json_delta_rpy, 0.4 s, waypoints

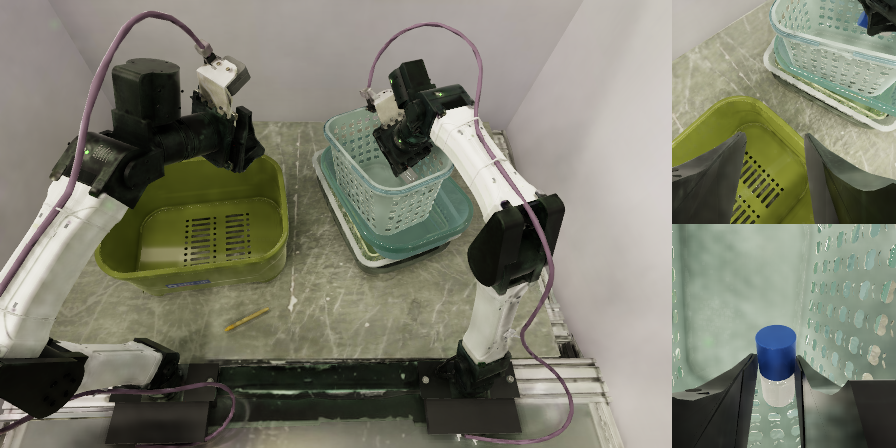R 417 -177 205, 42 11 -90, 56 -81 16, 27. L 330 122 368, 70 -57 -42, -63 -78 1, 45. Camera -124 -3 853, 51 -4 -86, -1 -100 4

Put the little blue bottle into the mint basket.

{"right": {"position": {"x": 2.9, "y": 5.8, "z": -57.3}, "rotation": {"roll": -3.7, "pitch": 3.0, "yaw": -1.1}, "grip": 0.00}, "left": {"position": {"x": -0.1, "y": 0.0, "z": 0.1}, "rotation": {"roll": -0.1, "pitch": 0.0, "yaw": 0.0}, "grip": 0.49}}
